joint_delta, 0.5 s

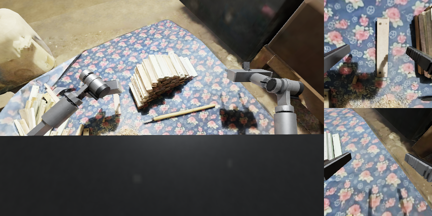R joints 113 -78 -85 -76 15 53 -9, 653 -399 167, 73 -1 -68, -1 -100 1, 92. L joints -103 -87 132 -87 1 85 -53, 545 276 88, 26 5 -97, 18 -98 0, 92. Torso joints 13. Base. Camera 145 -1 842, 40 -1 -92, -1 -100 0

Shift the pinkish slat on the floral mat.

L501489502546513466486459
